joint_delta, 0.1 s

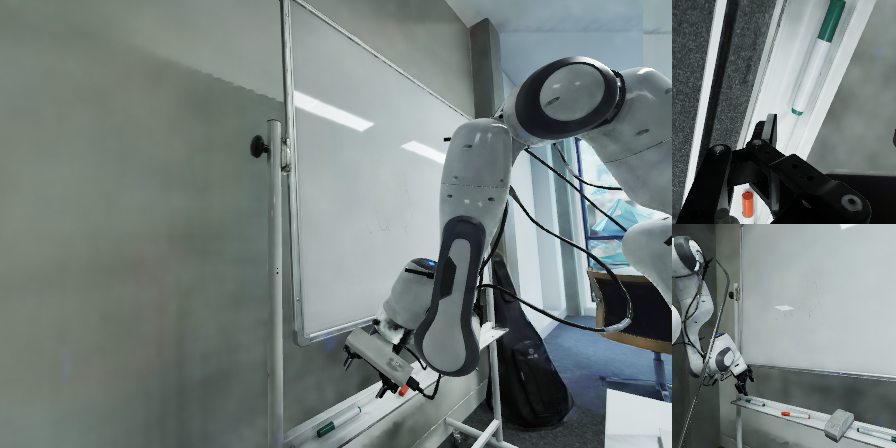R joints 46 32 -24 -140 11 201 92, 572 157 120, 56 -2 -83, 80 26 54, 88. Camera 118 689 439, 70 -71 8, -71 -70 -3

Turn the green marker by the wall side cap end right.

R512529512511539513543499
